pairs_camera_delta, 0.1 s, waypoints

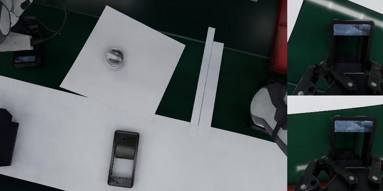R 393 35 878, -1 20 98, -93 -35 6, 78. L -379 -176 921, 2 25 97, -100 7 0, 78. Camera 898, 0 -21 -98

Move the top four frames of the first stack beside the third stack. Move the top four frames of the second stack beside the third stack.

R: position x=-79 y=+33 z=-44 rotation rx=-0.6 ry=+0.2 rz=-0.2 grip=-41 | L: position x=+47 y=+75 z=-50 rotation rx=+0.3 ry=-0.7 rz=+0.8 grip=-40
